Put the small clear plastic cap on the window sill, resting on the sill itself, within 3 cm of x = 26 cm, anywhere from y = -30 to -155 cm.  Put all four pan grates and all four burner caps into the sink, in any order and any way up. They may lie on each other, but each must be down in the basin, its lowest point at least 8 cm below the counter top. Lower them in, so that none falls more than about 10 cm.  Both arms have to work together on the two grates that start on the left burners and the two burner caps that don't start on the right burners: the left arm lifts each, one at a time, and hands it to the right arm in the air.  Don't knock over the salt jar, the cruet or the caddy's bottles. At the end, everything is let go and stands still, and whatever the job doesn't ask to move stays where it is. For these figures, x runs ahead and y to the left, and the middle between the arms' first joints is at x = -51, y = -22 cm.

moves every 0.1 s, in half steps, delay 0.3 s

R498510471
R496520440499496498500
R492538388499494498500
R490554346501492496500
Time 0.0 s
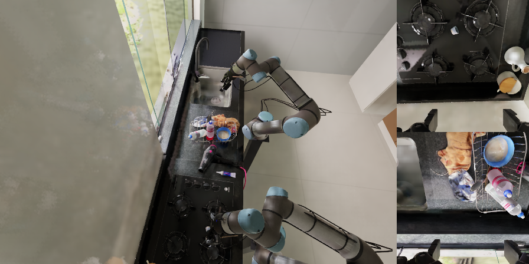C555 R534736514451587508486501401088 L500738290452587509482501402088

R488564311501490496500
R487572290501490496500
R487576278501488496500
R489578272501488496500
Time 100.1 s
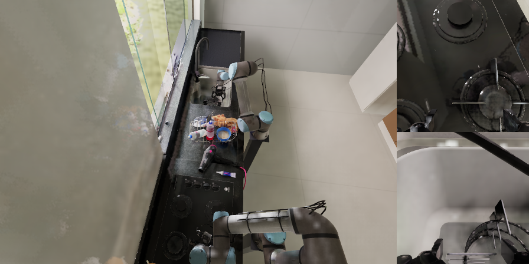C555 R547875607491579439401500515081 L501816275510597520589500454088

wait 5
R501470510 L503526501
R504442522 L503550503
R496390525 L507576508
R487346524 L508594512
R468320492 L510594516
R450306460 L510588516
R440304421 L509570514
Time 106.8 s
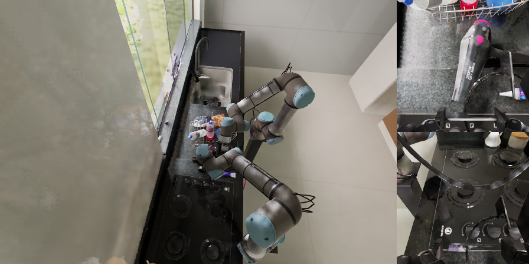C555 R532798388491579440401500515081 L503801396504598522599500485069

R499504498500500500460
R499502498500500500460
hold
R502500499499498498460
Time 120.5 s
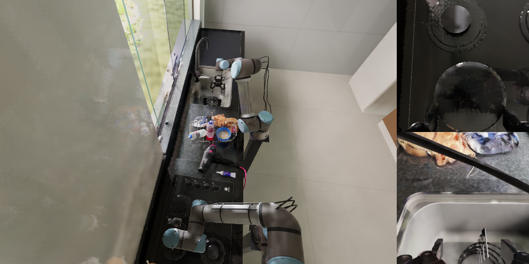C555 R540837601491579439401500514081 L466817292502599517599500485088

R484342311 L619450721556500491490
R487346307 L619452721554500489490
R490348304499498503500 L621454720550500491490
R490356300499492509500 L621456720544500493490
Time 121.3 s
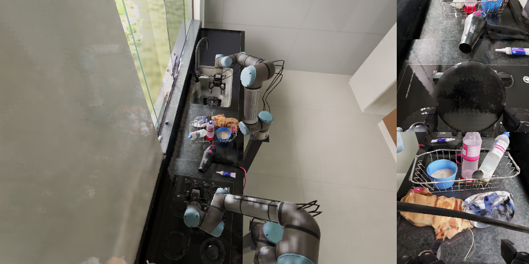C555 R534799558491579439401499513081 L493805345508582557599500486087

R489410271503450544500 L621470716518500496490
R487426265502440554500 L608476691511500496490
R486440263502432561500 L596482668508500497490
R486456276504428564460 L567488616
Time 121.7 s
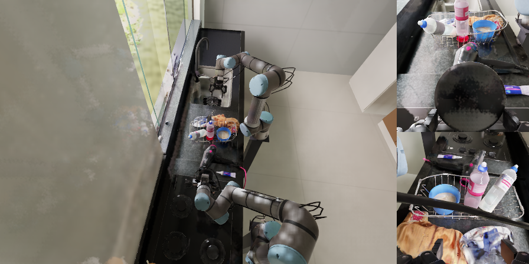C555 R532785532490578439401488501081 L507800372510574567599501485087

R486470293504428564460 L543494574
R487480301504426564460 L523496541
R486488305504426566490 L512498521
R484492293504424566465 L506500511
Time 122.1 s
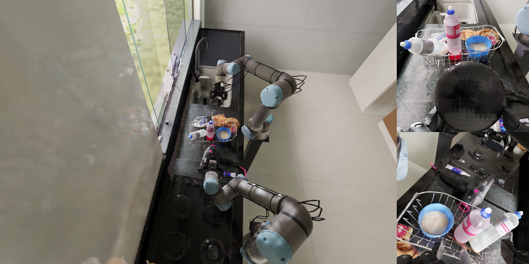C555 R531777507488577437407469479081 L518797391511571569599500485087

R484496281503424569480 L502502506
R484496268504426564494
R483498260502430561495
R483498256502440554500
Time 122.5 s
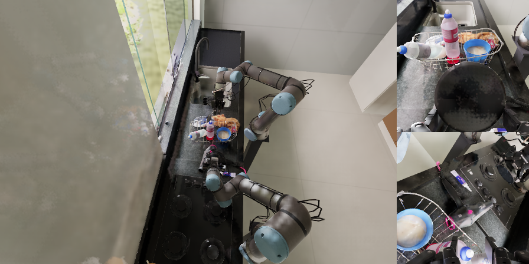C555 R528775480488574434434445450041 L521797396511571570599500485087

R484498253502446546500
R485498255501458538500
R485498255500466530500
R488500281498478520500
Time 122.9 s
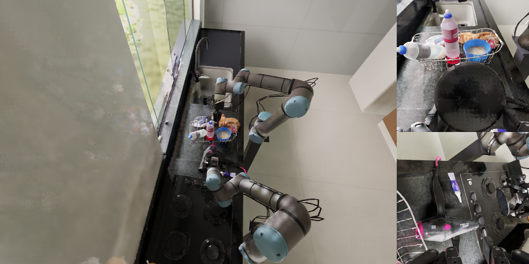C555 R526775456489572432463433435036 L521797396511571570599500485087

R491500308498486513500
R494500364498492507500
R498500411
R500500451
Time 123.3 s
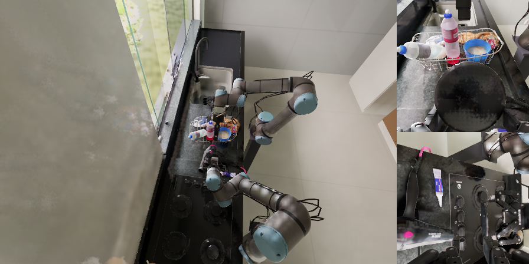C555 R523775424489571431486430430036 L521797396511571570599500485087

R500500475
R500500487
R500500494
hold
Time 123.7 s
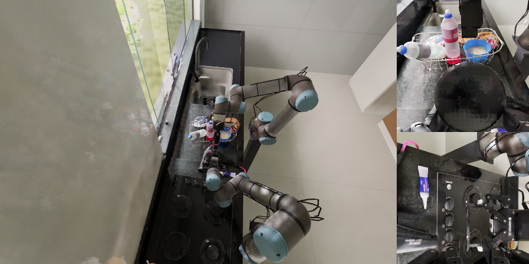C555 R523775411490571430490429430036 L521797396511571570599500485087

hold
hold
hold
hold
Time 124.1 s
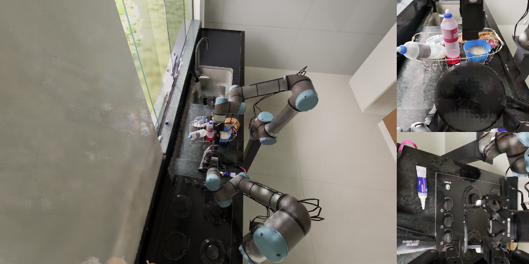C555 R523775410490571430490429430036 L521797396511571570599500485087

R497516492
R496532482
R494552466
R494566453
R493564451
R494560453
R497546461
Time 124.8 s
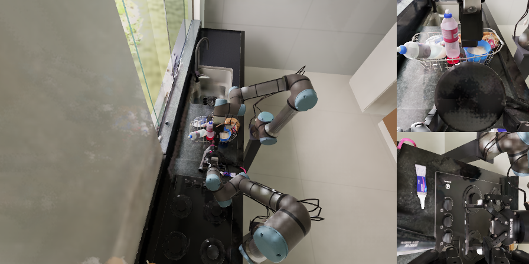C555 R522778408489570430490429430036 L521797396511571570599500485087

R498536469
R499524479
R500514487
R500508494502500499464
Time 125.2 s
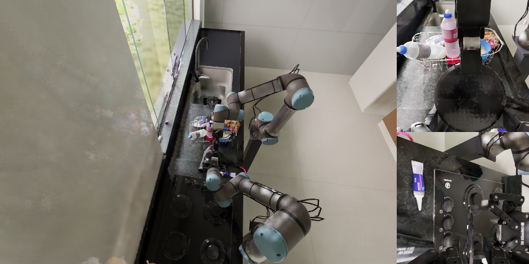C555 R521785403490570430490429430036 L521797396511571570599500485087

R501504497502500499464
R502504499500500500464
hold
R500500500500500500474
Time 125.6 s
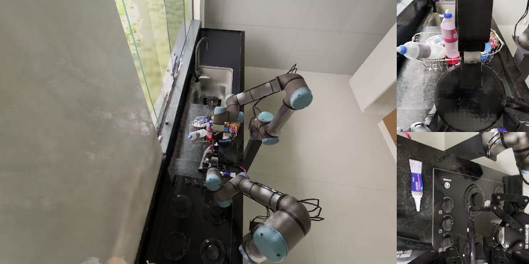C555 R521787401490571430490429430036 L521797396511571570599500485087

R500502500500500500488
R500500500500500500492
R500500500500500500492
R500500500500500500492
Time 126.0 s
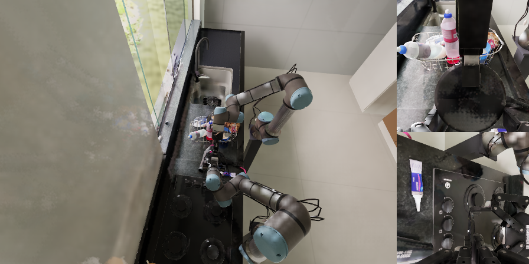C555 R521787401489571430490429430008 L521797396511571570599500485087

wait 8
L500498500500500500514
hold
hold
hold
hold
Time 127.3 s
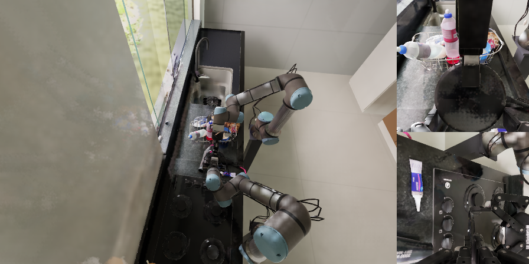C555 R521787400489571430490429430008 L521797396511571570599500485087

hold
hold
hold
hold
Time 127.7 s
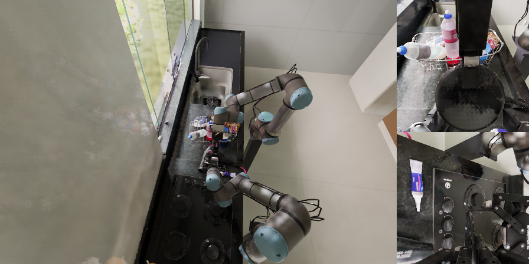C555 R521787401490571430490429430008 L521797396511571570599500485088

R504478524 L496480478
R507456549 L493458458
R511434602 L489436410496500501500
R512416648 L486418371492500501500
R515420692 L486440329480500503500
R516426719 L488466298470500504500
